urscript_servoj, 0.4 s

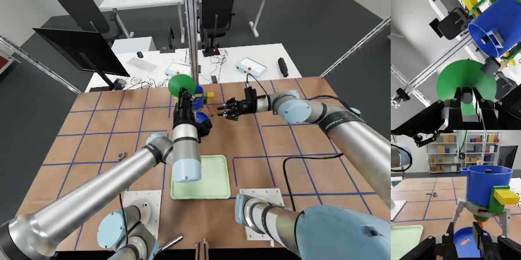R joints 73 -86 109 -80 -23 -126, 512 -128 309, 7 94 -34, 100 -8 0, 32. L joints -128 -97 -115 25 132 124, 501 42 476, 99 7 -10, -12 63 -77, 21. Camera 182 -19 813, 41 4 -91, -2 -100 -5
servoj([1.2791, -1.5076, 1.9071, -1.3901, -0.3945, -2.1922]) # right
rq_move(161) # right
servoj([-2.2406, -1.6987, -2.0044, 0.4371, 2.3050, 2.1631]) # left
rq_move(195) # left

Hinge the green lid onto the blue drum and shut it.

rq_move(163) # right
servoj([-2.2871, -1.7993, -2.0126, 0.6671, 2.2754, 2.3562]) # left
rq_move(255) # left
